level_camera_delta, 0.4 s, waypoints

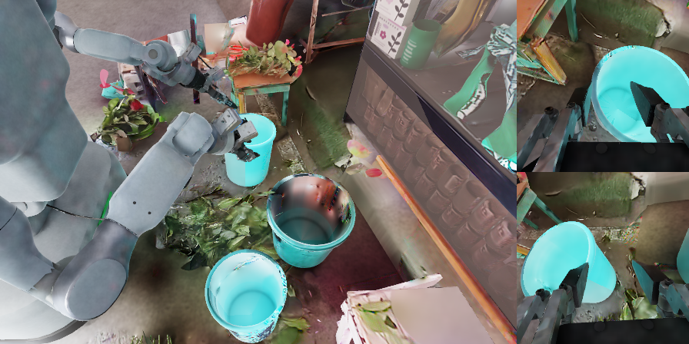R -14 674 662, 47 71 53, 49 29 -82, 55. L -94 672 884, 66 73 20, 47 -18 -87, 46. Camera 948, 0 77 64, 100 0 0

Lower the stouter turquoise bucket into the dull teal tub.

R534494583502495504494 L508503525496493502499
